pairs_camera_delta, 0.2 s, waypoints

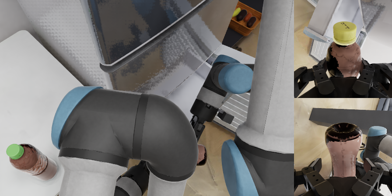R 118 155 788, -43 89 13, -10 10 -99, 85. L 41 178 794, 55 -42 73, -5 -88 -47, 61. Camera 757, 0 -46 -89

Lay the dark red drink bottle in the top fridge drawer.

R: position x=-3 y=+10 z=-1 rotation rx=-0.5 ry=-0.1 rz=+0.0 grip=+1 | L: position x=+0 y=+0 z=+0 rotation rx=+0.0 ry=+0.0 rz=+0.1 grip=-40
